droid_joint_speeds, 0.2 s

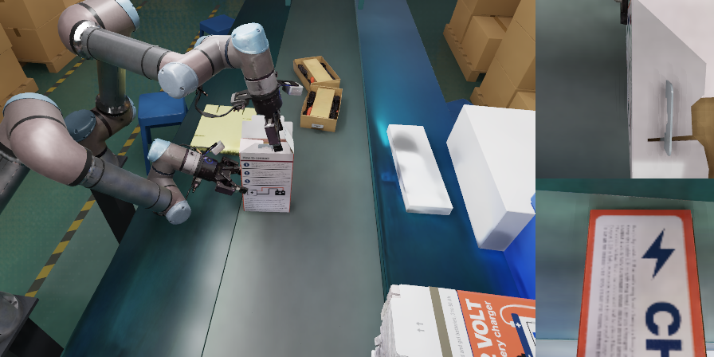R joints 131 -42 95 -203 -121 18, 606 211 111, 90 9 -43, -9 100 1, 69. L joints 67 -68 69 -103 -83 -27, 715 183 328, 26 2 -97, -10 100 0, 87. Camera 789 -594 961, -10 70 -71, 99 14 0

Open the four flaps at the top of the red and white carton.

[0.00, 0.01, -0.01, 0.00, -0.02, 0.00, 0.67, 0.03, 0.14, -0.20, 0.06, -0.01, 0.04, 0.00]
